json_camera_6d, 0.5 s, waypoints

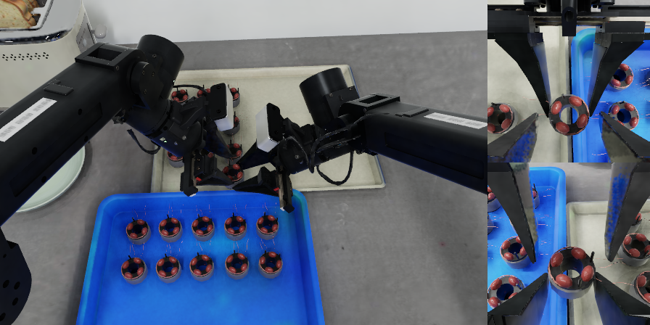R -6 23 654, -83 36 43, -3 -80 60, 35. L -28 8 633, 61 46 65, 4 80 -60, 48. Camera 604, 0 -59 -81
{"right": {"position": [-0.006, 0.023, 0.654], "rotation": [-0.561, -0.489, -0.668, -0.026, -0.796, 0.604], "gripper": 0.035}, "left": {"position": [-0.028, 0.008, 0.633], "rotation": [0.791, -0.395, -0.467, 0.041, 0.796, -0.604], "gripper": 0.048}}

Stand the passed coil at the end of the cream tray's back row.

{"right": {"position": [0.006, 0.016, 0.653], "rotation": [-0.546, -0.487, -0.681, -0.031, -0.801, 0.598], "gripper": 0.020}, "left": {"position": [-0.036, 0.007, 0.631], "rotation": [0.794, -0.395, -0.462, 0.041, 0.794, -0.607], "gripper": 0.048}}
